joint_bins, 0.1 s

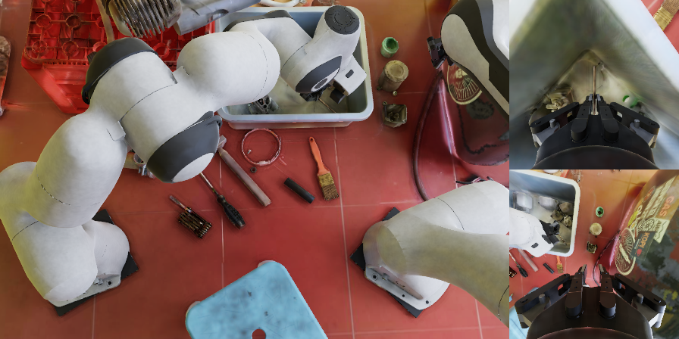R joints -24 -43 -25 -149 -17 108 -48, 339 -396 323, 0 1 -100, 21 -98 -1, 24. L joints -1 36 7 -103 -6 138 39, 388 -179 56, 0 0 -100, -72 70 0, 7. Camera -138 11 1185, 28 -3 -96, -1 -100 2

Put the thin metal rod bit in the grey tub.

128 128 128 128 128 128 128 74 129 131 127 128 128 131 128 0
